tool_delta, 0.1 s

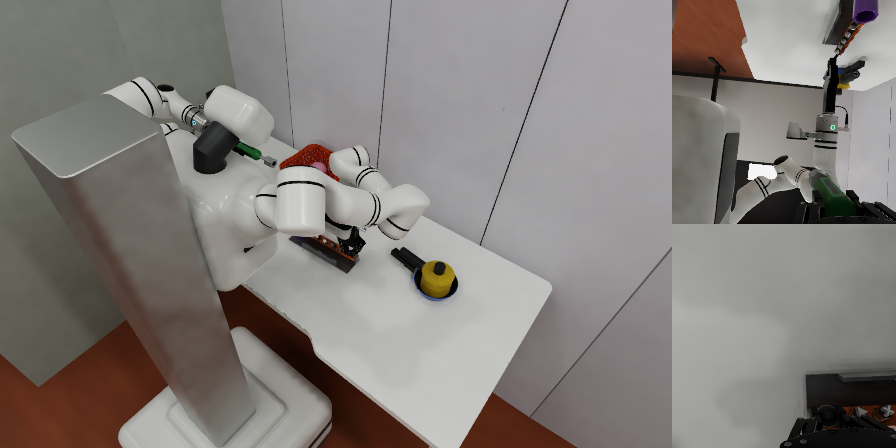R 40 962 824, 0 100 0, -80 0 60, 20. L -247 705 969, 79 11 -60, 59 10 80, 28. Camera 1027, 0 72 70, 100 0 0

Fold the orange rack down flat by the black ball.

R513500512500500500480 L500500500500500500472
